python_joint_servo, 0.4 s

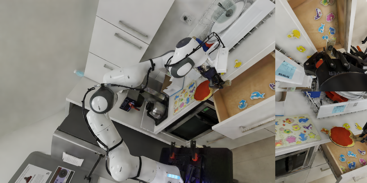R joints -27 36 -12 -105 28 127 -142, 502 -321 61, 3 30 -95, -100 9 0, 36. Camera -26 -774 567, 49 86 -16, 31 -34 -89
arm.servo_j([-0.470, 0.625, -0.203, -1.829, 0.480, 2.224, -2.482])
arm.gripper.move(0.036)

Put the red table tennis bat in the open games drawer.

arm.servo_j([-0.573, 0.708, -0.210, -1.715, 0.494, 2.160, -2.539])
arm.gripper.move(0.000)
